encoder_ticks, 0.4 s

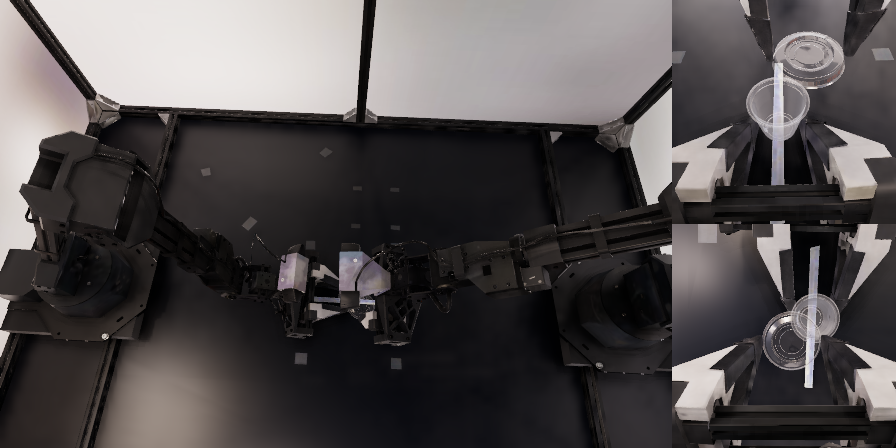R joints 3 11 28 -2 24 3, -16 -20 69, -1 45 -89, 100 4 0, 45. L joints 0 30 49 0 -53 0, 4 11 14, 0 -90 -43, -100 0 -1, 32. Camera -202 17 782, 42 2 -91, 6 -100 0
2076,2174,2370,2022,2325,2077,45,2044,2385,2605,2044,1444,2053,32

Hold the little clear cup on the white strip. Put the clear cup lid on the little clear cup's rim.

2052,2200,2338,2021,2318,2078,41,2044,2385,2605,2044,1444,2053,29
